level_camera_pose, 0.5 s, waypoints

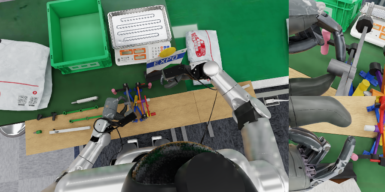R 91 801 235, -46 45 -77, -47 61 64, 18, tips 64 142 100, 66 140 130, 26 100 80, 23 99 84, 8 124 87. L -94 909 165, 56 71 43, 19 39 -90, 16, tips 37 -137 104, 22 -134 144, -11 -109 87, -17 -111 85, -26 -133 88. Camera 1008, 0 98 22, 100 0 0
R523700309454545423453561564018t500500500i500500500m500500500r500500500l500500500 L477727291556571543519539410016t500500500i500500500m500500500r500500500l500500500

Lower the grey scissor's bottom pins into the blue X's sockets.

R523700309455545423453561564022i500499500 L476729291556572542519538410000t500500501
